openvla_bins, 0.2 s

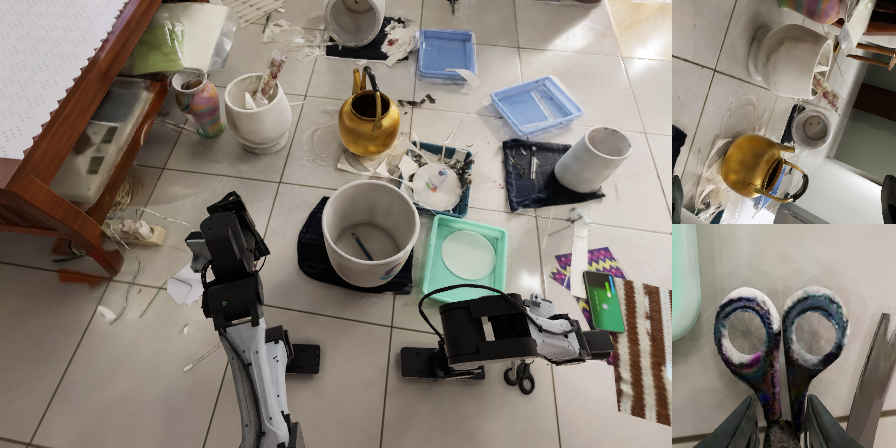R 453 276 904, 9 14 99, 95 27 -13, 25. L -195 -17 751, -16 -55 82, -28 -77 -57, 97. Camera 971, -2 -47 -88

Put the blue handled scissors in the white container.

131 96 107 125 125 126 0 128 128 128 128 128 128 255
